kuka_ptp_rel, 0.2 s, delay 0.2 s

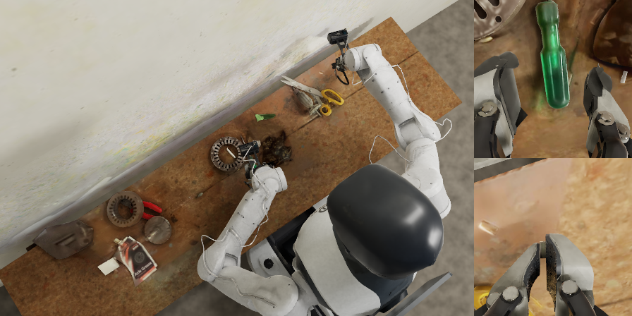R joints -50 -45 72 -72 -46 20 78, 507 -479 55, 31 -11 -95, -34 -94 0, 4. L joints 47 -68 -24 -108 59 50 -84, 360 36 46, 33 -9 -94, -29 -96 -1, 48. Camera 251 209 1456, 13 -10 -99, -58 -81 0

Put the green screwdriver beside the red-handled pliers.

R: GRIP(1.4)
L: PTP_REL {A1 0.68, A2 -0.50, A3 -0.03, A4 1.34, A5 -0.03, A6 -0.65, A7 1.16}
L: GRIP(37.3)
